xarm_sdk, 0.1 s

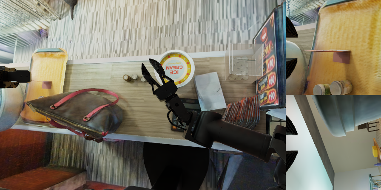R 512 -12 199, 82 56 8, -57 81 18, 26. L 469 645 240, 16 53 -83, -98 1 -18, 36. Camera 306 -204 844, 12 30 -95, 3 -95 -30
right.set_servo_cartesian([511.6, -11.9, 198.7, 65.1, 78.7, 99.8])
right.set_gripper_position(208)
left.set_servo_cartesian([469.1, 645.3, 240.0, -168.1, 31.6, -84.4])
left.set_gripper_position(287)

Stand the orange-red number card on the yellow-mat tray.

right.set_servo_cartesian([511.5, -11.8, 198.7, 65.1, 78.7, 99.8])
right.set_gripper_position(211)
left.set_servo_cartesian([469.6, 643.6, 240.9, -168.1, 31.6, -84.8])
